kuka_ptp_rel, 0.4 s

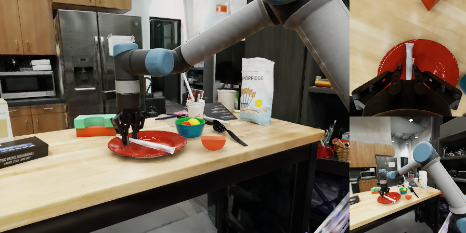R joints -166 -55 80 -115 -90 6, 645 292 35, 0 0 -100, 13 -99 0, 30. Camera -35 723 292, 71 -66 -23, -68 -73 -1

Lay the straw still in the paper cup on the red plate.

PTP_REL {A1 -0.02, A2 -0.93, A3 -1.41, A4 2.34, A5 0.00, A6 -0.02}
GRIP(29.9)
